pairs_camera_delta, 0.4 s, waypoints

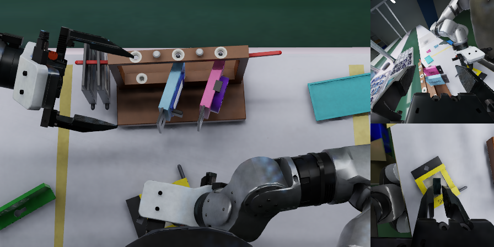R -18 127 806, -47 10 87, 18 -96 21, 15. L -82 -37 650, 96 20 21, -25 95 21, 82. Camera 847, -1 -22 -98

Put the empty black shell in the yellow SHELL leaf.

R: position x=-1 y=+1 z=+10 rotation rx=+0.1 ry=-0.2 rz=+0.2 grip=-7 | L: position x=+0 y=+0 z=+0 rotation rx=+0.1 ry=+0.0 rz=+0.0 grip=+1
